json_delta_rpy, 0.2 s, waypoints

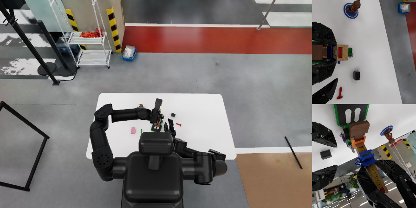R 484 -100 79, 96 13 -23, 26 -42 87, 47. L 502 -25 134, 50 -15 -86, -28 -96 0, 36. Camera -189 -4 1384, 54 0 -84, 1 -100 1

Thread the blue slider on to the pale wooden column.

{"right": {"position": {"x": -0.1, "y": 0.0, "z": 0.1}}, "left": {"position": {"x": -0.3, "y": -0.3, "z": 1.9}, "rotation": {"roll": 0.5, "pitch": -0.6, "yaw": 0.4}, "grip": 0.00}}
